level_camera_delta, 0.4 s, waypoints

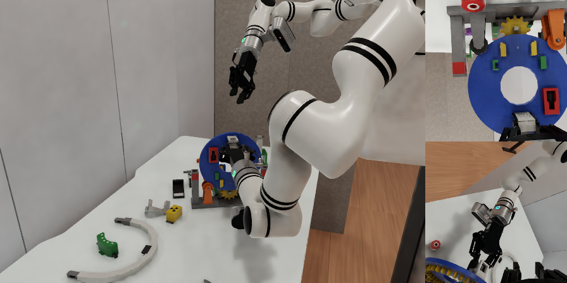R 62 195 809, -28 61 -74, -57 -73 -38, 28. L 53 325 788, -12 0 99, -99 0 -12, 24. Camera 515, 0 37 93, 100 0 0

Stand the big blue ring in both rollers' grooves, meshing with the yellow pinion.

R500501501500500500501 L500500500500500500515
